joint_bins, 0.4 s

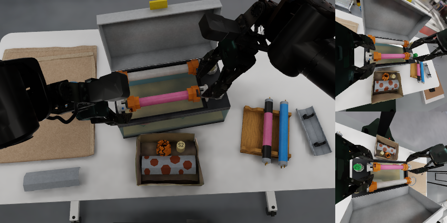R joints -72 -35 71 -78 -15 28 76, 520 -87 163, -13 49 -86, 99 14 -6, 51. L joints -91 57 -103 -118 47 40 -17, 481 108 151, 34 -45 -83, -94 -15 -30, 51. Camera 152 5 824, 41 0 -91, -2 -100 -1

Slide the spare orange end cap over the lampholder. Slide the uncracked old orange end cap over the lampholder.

137 122 127 112 131 129 112 139 131 124 128 132 127 126 130 141
